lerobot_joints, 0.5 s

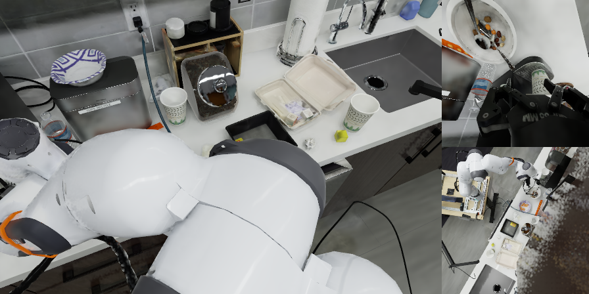R joints 11 25 5 -106 -3 164 -3, 741 212 132, 51 17 -84, -32 95 -1, 88. Camera 166 107 758, 42 -41 -81, -69 -72 0
{"j1.pos": 10.7, "j2.pos": 25.0, "j3.pos": 5.2, "j4.pos": -106.0, "j5.pos": -2.7, "j6.pos": 164.3, "j7.pos": -2.9, "grip.pos": 100}

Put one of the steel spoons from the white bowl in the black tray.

{"j1.pos": 8.5, "j2.pos": 30.5, "j3.pos": 1.9, "j4.pos": -84.6, "j5.pos": -0.4, "j6.pos": 123.2, "j7.pos": -1.8, "grip.pos": 100}
